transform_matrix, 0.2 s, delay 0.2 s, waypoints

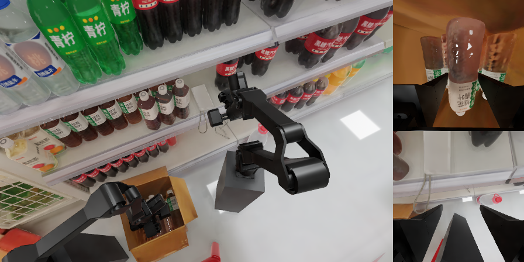R 210 -391 431, 41 -6 -91, -14 -99 0, 74. L 51 51 52, -2 -13 -99, 8 99 -13, 56. Camera -142 -92 1083, 46 -21 -86, -42 -91 -1
right matrix: 0.901 -0.137 0.413 0.210 -0.125 -0.991 -0.056 -0.391 0.417 -0.001 -0.909 0.431; gripper: 0.074
left matrix: -0.996 0.084 -0.023 0.051 0.086 0.988 -0.128 0.051 0.012 -0.129 -0.992 0.052; gripper: 0.056

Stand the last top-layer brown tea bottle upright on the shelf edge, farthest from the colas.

right matrix: 0.901 -0.138 0.412 0.210 -0.124 -0.990 -0.059 -0.392 0.416 0.002 -0.909 0.431
left matrix: -0.996 0.082 -0.023 0.051 0.085 0.988 -0.126 0.051 0.013 -0.128 -0.992 0.051; gripper: 0.051
